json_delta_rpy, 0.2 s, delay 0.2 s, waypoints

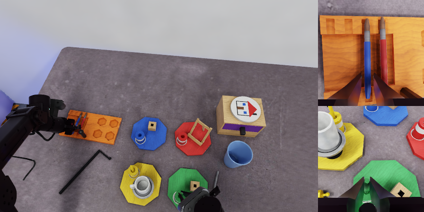R 245 -60 98, 51 50 -70, 70 -72 0, 8. L 453 393 22, 32 -20 -92, -9 -98 18, 16. Camera 152 -4 782, 51 7 -86, 12 -99 -1

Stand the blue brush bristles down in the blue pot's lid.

{"right": {"position": {"x": -0.6, "y": 0.5, "z": -1.0}, "rotation": {"roll": -0.5, "pitch": 0.2, "yaw": 0.5}, "grip": 0.00}, "left": {"position": {"x": 3.3, "y": -1.2, "z": -1.8}, "rotation": {"roll": 0.6, "pitch": -0.4, "yaw": 0.4}, "grip": 0.00}}
